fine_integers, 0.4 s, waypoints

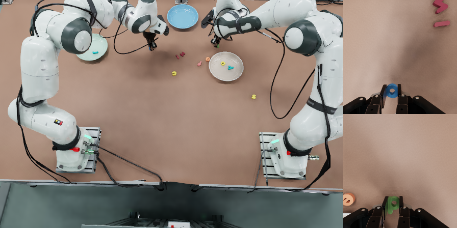R 605 -208 39, 1 -1 -100, 82 -58 2, 23. L 569 179 47, 1 2 -100, -90 -43 -2, 24. Camera -295 28 1174, 37 2 -93, 2 -100 -1
60525,-20817,3909,27738,14381,21,2276,56938,17911,4748,-26363,16644,27,2353

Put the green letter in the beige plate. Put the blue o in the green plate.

50104,-22577,8073,27902,14388,-34,26,58409,33232,8993,-26446,16880,31,0
